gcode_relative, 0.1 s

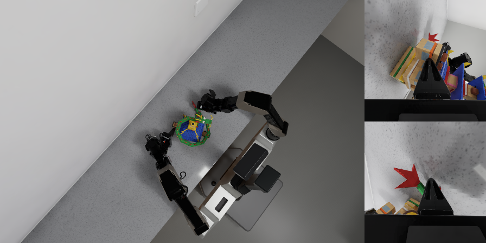R 422 -152 26, 50 22 -84, -70 -46 -54, 0. L 440 58 81, 19 -92 -34, 24 -29 93, 0. Camera 294 142 1303, 11 -12 -99, -75 -67 0

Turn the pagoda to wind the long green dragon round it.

T1 G91 G1 X6.4 Y13.1 Z0.5 A1.7 B1.2 C5.1 S0.0
T2 G91 G1 X-0.8 Y-0.3 Z-0.3
